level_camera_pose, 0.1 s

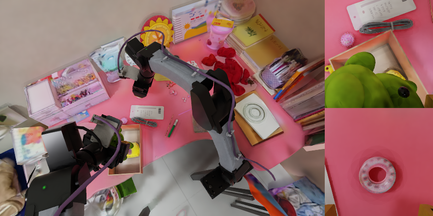R -94 628 376, -28 96 7, 23 0 97, 56. L -150 513 117, 24 79 56, 92 -1 -38, 63. Camera 702, 0 92 40, 100 0 0
R477657344472596507523500597056 L462628279524579556592499462063

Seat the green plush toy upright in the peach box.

R474665344473596506525501597056 L463635280524580556592499462057
